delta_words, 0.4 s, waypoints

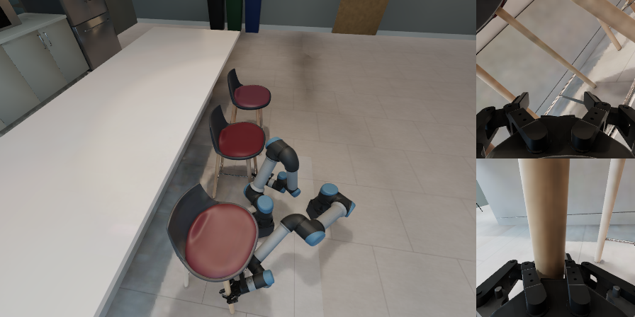R -87 1478 373, -93 28 -22, -19 15 97, 15. L 131 1506 1295, -85 -3 52, 32 76 56, 85. Camera 1746, 0 71 70, 100 0 0

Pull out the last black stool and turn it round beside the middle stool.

R left 11 up 1 away 31 tipaway 1 cw 4 close 1 L right 0 open 1
